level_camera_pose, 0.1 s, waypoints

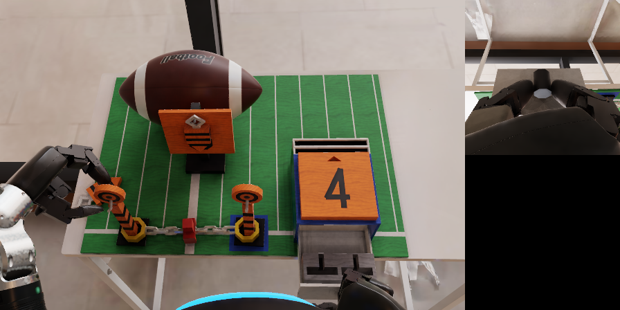R 122 691 159, -6 89 45, -100 -5 -2, 18, tips -12 72 127, -12 99 125, -48 44 59. L -228 600 304, 72 69 -7, 8 1 100, 35, tips 10 64 125, 11 108 131, 47 44 55. Camera 757, -5 85 52, 100 5 0
R531673290494589545400495498018t500500500i500500500m500500500 L443650326572569493508501600035t500500500i500500500m500500500

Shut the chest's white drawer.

R531673300494589545400495498000 L437644327572569493508502600042i500499500
